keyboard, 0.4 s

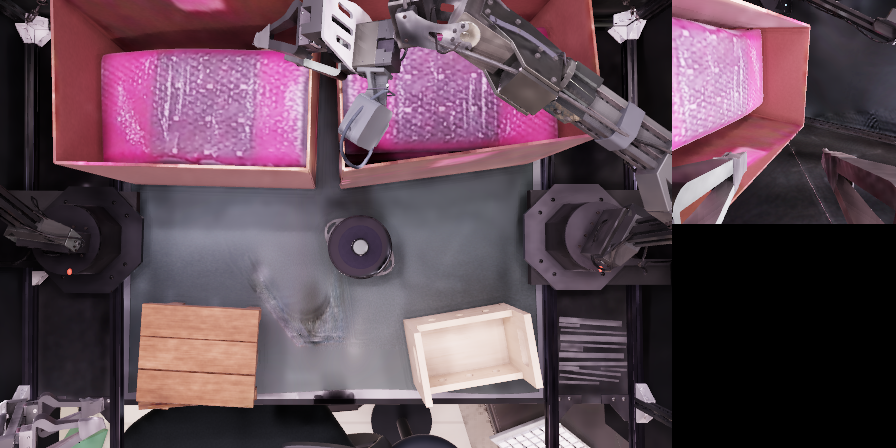R -66 530 214, -87 48 5, -48 -87 -3, 53. L -315 611 -240, 88 48 0, 48 -88 0, 53. Camera 921, 0 100 2, 100 0 0

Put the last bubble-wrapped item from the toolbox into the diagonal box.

R> d28 r36 s26
